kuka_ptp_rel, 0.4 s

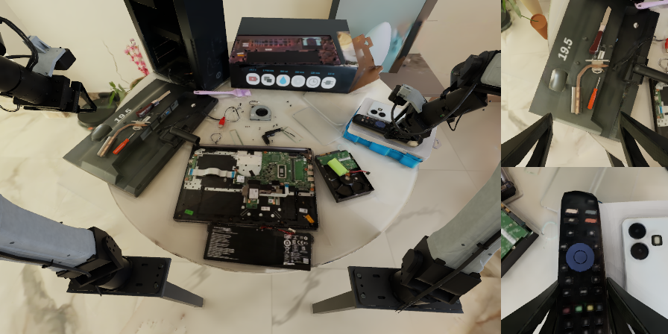R joints -21 113 83 -55 -32 -78, 393 -367 77, 27 46 -85, 85 -53 -1, 47. L joints 28 84 80 -60 16 30, 323 433 209, 49 -4 -87, -8 -100 0, 71. Camera -77 -2 556, 57 5 -82, 5 -100 -3

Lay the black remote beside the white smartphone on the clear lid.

R: PTP_REL {A1 -0.10, A2 0.09, A3 0.08, A4 -0.30, A5 -0.10, A6 -0.27}
R: GRIP(59.9)
L: GRIP(70.5)
